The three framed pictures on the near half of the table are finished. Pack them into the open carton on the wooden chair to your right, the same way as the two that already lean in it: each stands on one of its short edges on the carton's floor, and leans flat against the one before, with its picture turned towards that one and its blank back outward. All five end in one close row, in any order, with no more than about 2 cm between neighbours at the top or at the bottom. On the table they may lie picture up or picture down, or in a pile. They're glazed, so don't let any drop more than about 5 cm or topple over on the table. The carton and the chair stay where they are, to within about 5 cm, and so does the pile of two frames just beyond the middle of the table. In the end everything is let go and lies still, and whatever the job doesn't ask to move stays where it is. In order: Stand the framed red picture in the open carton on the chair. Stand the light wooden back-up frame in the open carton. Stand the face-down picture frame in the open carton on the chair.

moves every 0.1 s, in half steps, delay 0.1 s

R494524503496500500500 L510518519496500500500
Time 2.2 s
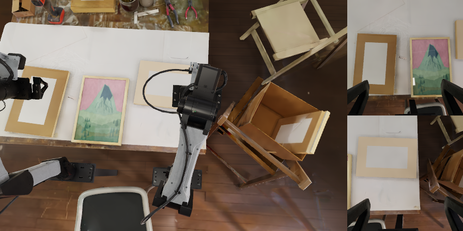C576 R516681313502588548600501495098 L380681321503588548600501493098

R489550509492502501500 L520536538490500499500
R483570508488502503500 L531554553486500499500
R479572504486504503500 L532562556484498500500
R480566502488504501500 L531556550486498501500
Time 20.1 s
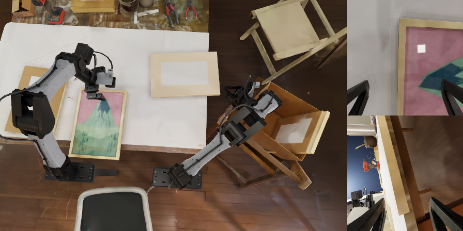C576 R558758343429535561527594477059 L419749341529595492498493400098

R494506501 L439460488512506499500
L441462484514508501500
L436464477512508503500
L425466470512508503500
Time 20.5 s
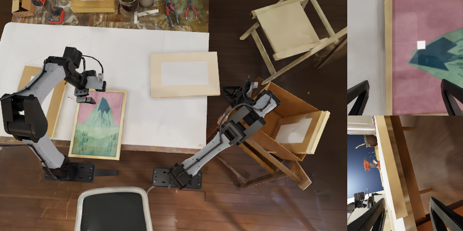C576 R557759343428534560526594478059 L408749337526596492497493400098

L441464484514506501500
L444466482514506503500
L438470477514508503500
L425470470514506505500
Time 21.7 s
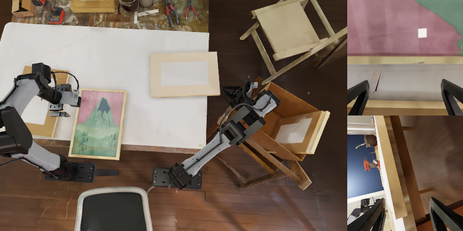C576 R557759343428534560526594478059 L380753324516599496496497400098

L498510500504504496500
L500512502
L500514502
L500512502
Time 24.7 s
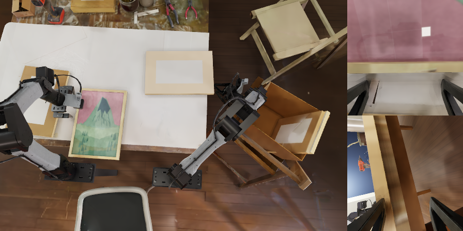C576 R548764349428536559529593477059 L380759325515599499494500400098

R459460522 L501508490
R472460513 L501508492
R483460508 L501508492
R487460509 L501508492
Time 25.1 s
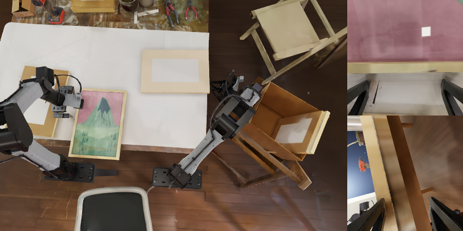C576 R543764352427536558527593475059 L380759325515599499494500400098

R487460509506500501500 L501508490
R487460509508500501489 L501508492
R489464509506500501489 L501508490
R493476507506500501494 L501508490
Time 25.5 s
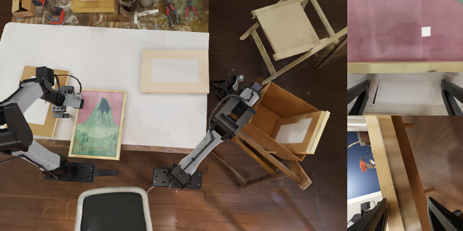C576 R542761352427536558526593476051 L380759325515599499494500400098

R500492500 L501508490
R504502496 L501508490
R506504497 L501508492
R508502497500500498460 L501508490
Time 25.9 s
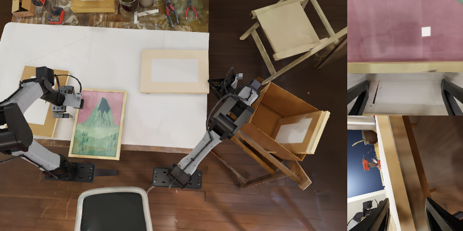C576 R541759353426534559526594478048 L380759325515599499494500400098

R506502497500500498460 L501508492
R506504499500500498474 L501508492
R509522495495500491492 L501508490
R507528493493498491500 L501508490
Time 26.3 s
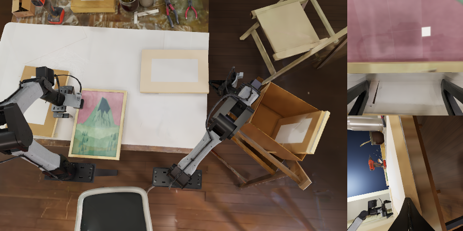C576 R541756354426531560523595480000 L380759325515599499494500400098

R503518494 L501508490
R502510498 L501508490
R502486500 L501508492
R502464502 L501508492
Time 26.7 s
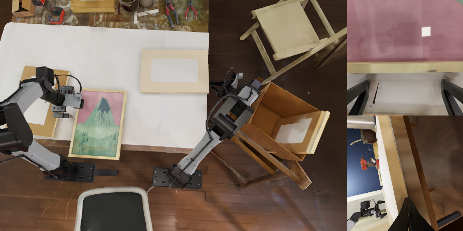C576 R541758353427536558528593478000 L380759325515599499494500400098

R502436504 L501508490
R505410507 L501508492
R507382511508502497500 L501508490
R508360515513500493500 L501508490
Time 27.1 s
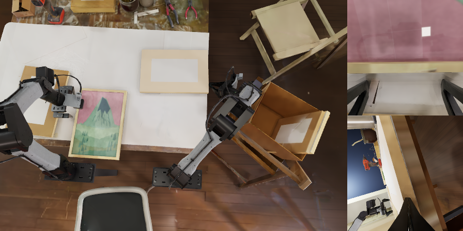C576 R540754351425536556524593473000 L380759325515599499494500400098

R513346513515502494500 L501508492
R515346512517504494500 L501508490
R526344503521508490500 L501508492
R536338498525512491500 L501508490
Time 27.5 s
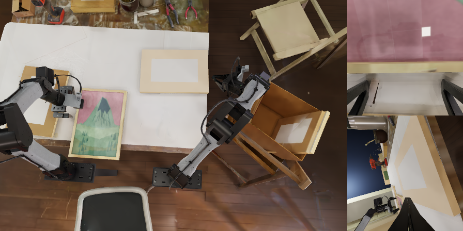C576 R542735352427536558526593475000 L380759325515599499494500400098

R547336489526516485500 L501508490
R552336485526518481500 L501508492
R555344478521518474500 L501508490
R557356472515520467500 L501508492
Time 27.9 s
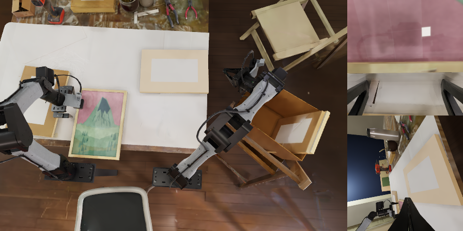C576 R551714351435536567534592483000 L380759325515599499494500400098

R557378470510520459500 L501508490
R556396468507520456500 L501508492
R554412467503518456500 L501508490
R554422467501518456500 L501508492
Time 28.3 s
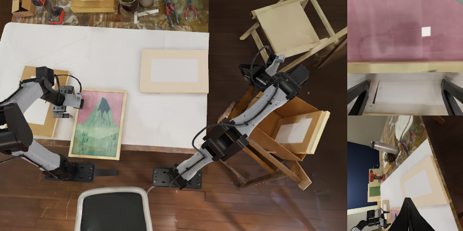C576 R562698346451544575552584484000 L380759325515599499494500400098

R554430465499518454500 L501508492
R552432465497518449500 L501508490
R552432463497518447500 L501508492
R552434463497516447500 L501508490
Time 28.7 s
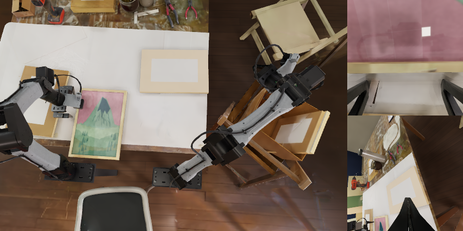C576 R572691342470555578567570477000 L380759325515599499494500400098

R554438461496516445500 L501508490
R556442462496516445500 L501508492
R555448459492514445500 L501508490
R555450456490514445500 L501508492
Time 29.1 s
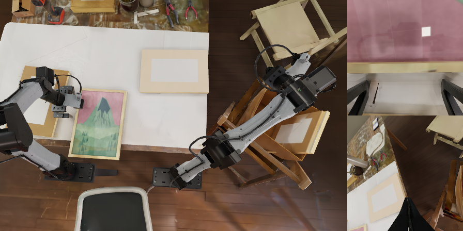C576 R581686337491563577580551468000 L380759325515599499494500400098

R555456452486512444500 L501508490
R554460445484512446500 L501508492
R556468442480512446500 L501508490
R555474437477510447500 L501508490
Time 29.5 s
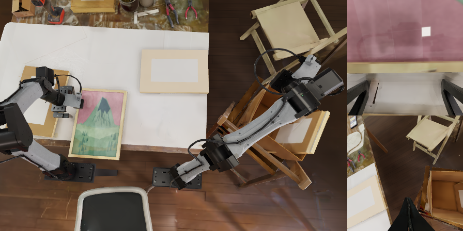C576 R591684330512570571588526460000 L380759325515599499494500400098

R551490437475508455500 L501508490
R544504442474508463500 L501508490
R537510452475506471500 L501508492
R522502466482504480500 L501508492
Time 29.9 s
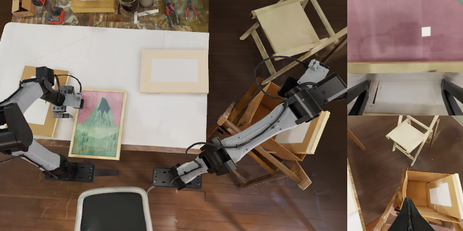C576 R600685322530573561589502454000 L380759325515599499494500400098

R517498474488502483500 L501508490
R514500477491502487500 L501508490
R510504477491502489500 L501508490
R508498481493502489500 L501508490
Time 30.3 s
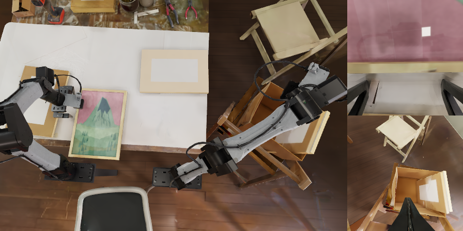C576 R604688319536576555588492454000 L380759325515599499494500400098

R506496483493502491500 L501508490
R506492485495502491500 L501508490
R506494485495502491500 L501508490
R508496485497504492500 L501508492
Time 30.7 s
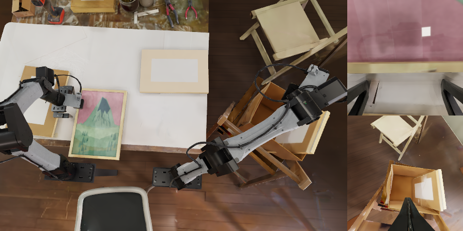C576 R606689317538577552588487454000 L380759325515599499494500400098

R501496488497502494500 L501508490
R497490490 L501508490
R493484491 L501508490
R493484493 L501508490
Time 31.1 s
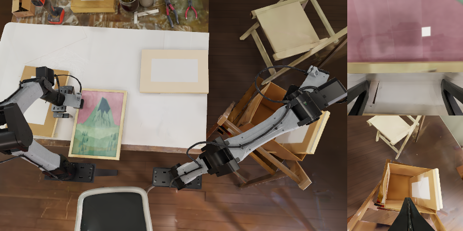C576 R608691316540577549588484455000 L380759325515599499494500400098

R493484493 L501508492
R493484493 L501508490
R492484495 L501508490
R494484497 L501508490
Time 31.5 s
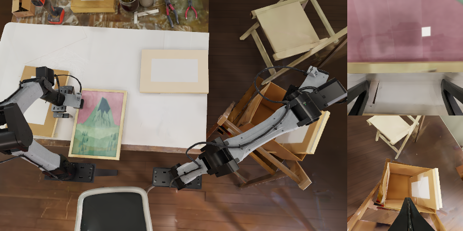C576 R607690316540577549587483455000 L380759325515599499494500400098

R498492498 L501508490
R500500500 L501508490
L501508490
L501508490
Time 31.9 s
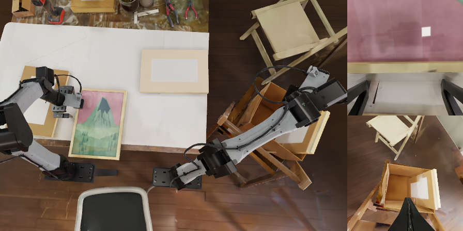C576 R607689316542576550587482454000 L380759325515599499494500400098

L501508490
L501508492
R491516507503500510517 L501482490
R482530514504498521517 L501456490
R469550523505496533521 L508432503
R462566534508492541510 L514412524504500496500
R463574542510490543517 L534418556515500496500
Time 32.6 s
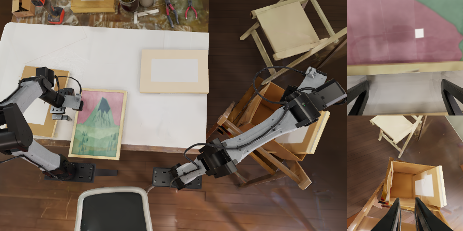C576 R604691316536579550588489454023 L381757321516598491494492401098

R463578544508490543512 L557434570517498492500
R461574544508490543506 L573448568513498489500
R459572542508490543512 L580460563508494485500
R457572544508490543512 L582470559504494484500
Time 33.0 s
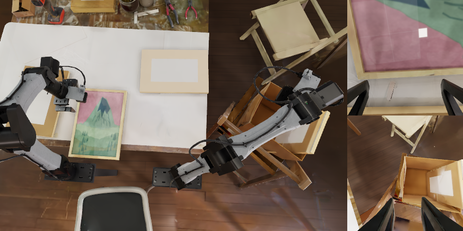C576 R600699319520582553590507456040 L389750330516599495492496400098

R457572546508490543506 L584470557502492482500
R464558540506490535500 L562468545504492484500
R459558542506490535512 L564468543504492484500
R457560542506490537512 L571468548504494482500
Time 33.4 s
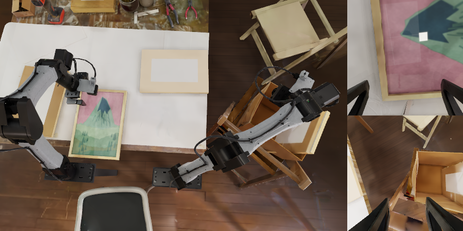C576 R596706322507583556588521458052 L399750337519598494493496400098

R451566545506490541506 L587468555504496482500
R460560538504490535500 L566470539502496482500
R458560538504490535512 L566468539504494482500
R454558539504490537512 L572468544504494482500
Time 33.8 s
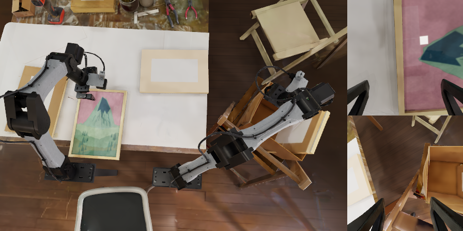C576 R592712325495581558586533461063 L409749343522597494493496400098

R449566543506490543506 L589466550504494482500
R458558538504492535500 L569470533502496484500
R458554536504492535508 L567470533502494482500
R454552537506492537508 L572468540502494482500
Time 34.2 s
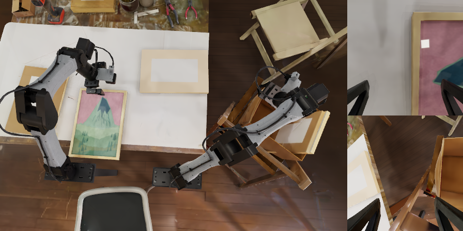C576 R588718328482579559581545463074 L420749348525597495494496400098

R449560541506490541500 L589468548502494480500
R456552536504492535500 L571468532502496482500
R456550536506492535500 L569468529502496482500
R454548537506492537500 L575466536502494482500
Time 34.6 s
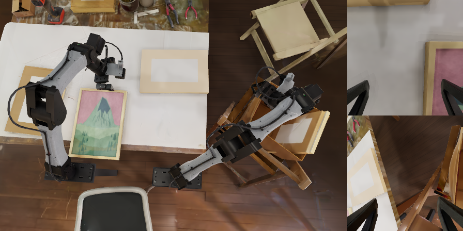C576 R584724331471575559575556466079 L430749354528596496495497400098

R448558539506492543500 L590468542504496480500
R456550536507494533500 L572470526502496482500
R456546538509494533500 L570470523500496482500
R450546539508494537500 L575470532502494482500
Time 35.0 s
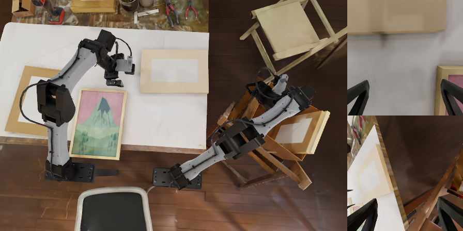C576 R579730333459569560567567468079 L440749359531595497496498400098

R447556541508494541500 L581470535504496480500
R437568544507492549500 L561500516500498484500
R433568543509494551500 L533520508499498486500
R446554539510494541500 L515518506499498488500
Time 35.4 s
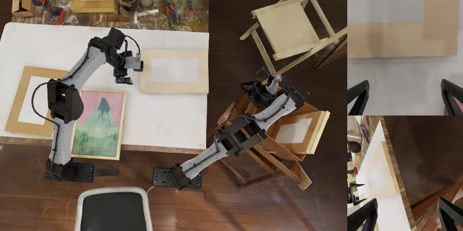C576 R574738337447560560555578470079 L450752363535594499498500400098

R450544537510496537500 L506518497497498490500
R452538533511496533500 L506514497497500490500
R454538531509496531500 L506510497497500490500
R455538529507496529500 L508504499497500490500
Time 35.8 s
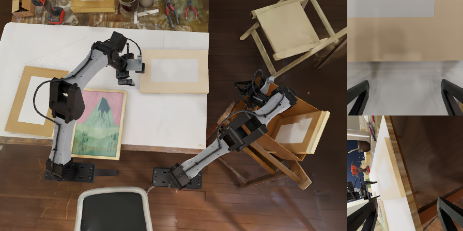C576 R568744341438550561543586473079 L450758363535594500499500400098

R461534526507496527500 L508502499497500490500
R465528523508496523500 L508498499497500490500
R472526521508498519500 L506498497497500490500
R475522524508498515500 L504502496495500491500
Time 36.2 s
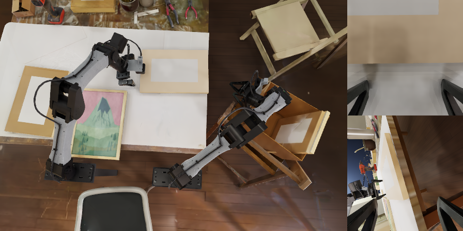C576 R564748342433543561533590473079 L451759363536593500499501400098

R473520523508498515500 L503504494495502493500
R472526521506496517500 L500508496497502494500
R474526519506496515500 L500508496497502494500
R480522518507498511500 L501508494494502495500
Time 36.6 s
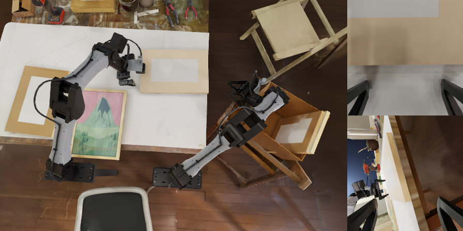C576 R562749344431539561529592474079 L451759364538593500499501400098

R486514519507498507500 L499508494
R486510517507498507500 L499508494
R486512515505498507500 L499508494
R486512515505498507500 L499508494
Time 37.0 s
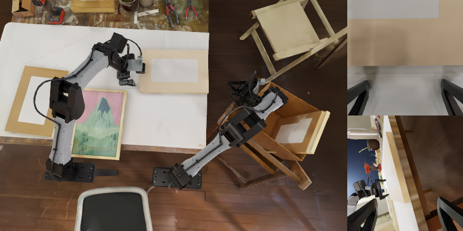C576 R562750344431538561528593475080 L451759364538592500499501400098

R486512515505498507500 L499508494
R489510513504498504500 L498508496
R493506507 L500508496
R498500504 L500506498
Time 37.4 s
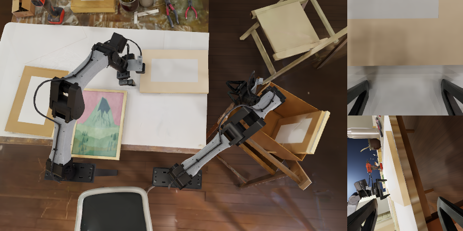C576 R560752345429535561526594476080 L451759364539592500499501400098

L500506498
L498508496
L498508496
L498508496
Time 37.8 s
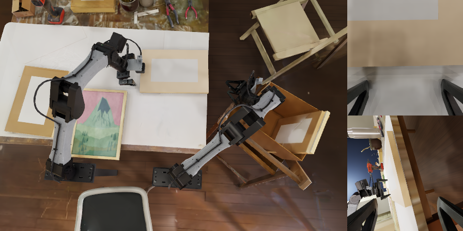C576 R560751346429534562525594477080 L452759364540592500498500400098

L506494499500498500500
L514480501500498498500
L528480501500500496500
L540478502503500492500
L554478500503498488500
L563480497501498486500
